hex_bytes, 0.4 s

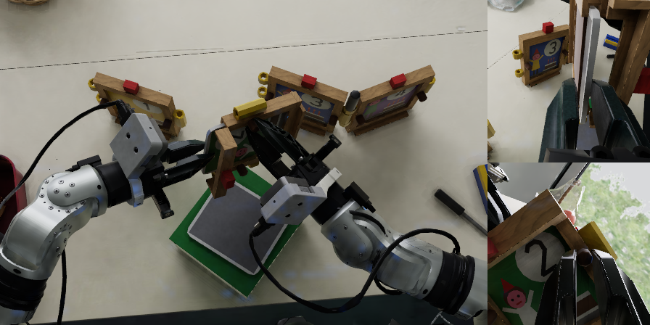R 16 706 244, -69 -10 72, 59 -65 47, 11. L -49 746 229, 86 31 42, 48 -18 -86, 12. Camera 946, 0 96 28, 100 0 0

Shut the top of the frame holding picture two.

7E78FC8097A380F847FFF83386180D84E9297E8DD4
